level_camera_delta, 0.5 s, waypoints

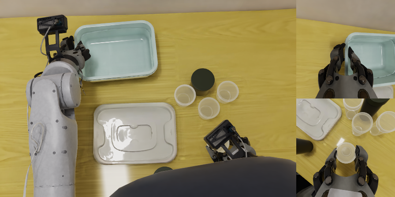R 178 959 118, -45 73 52, 76 0 65, 52. L -192 937 377, 3 69 72, 98 -15 10, 8. Camera 1008, 0 97 24, 100 0 0

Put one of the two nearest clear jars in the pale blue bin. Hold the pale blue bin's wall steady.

R452447535501492500459 L500500500500500500492
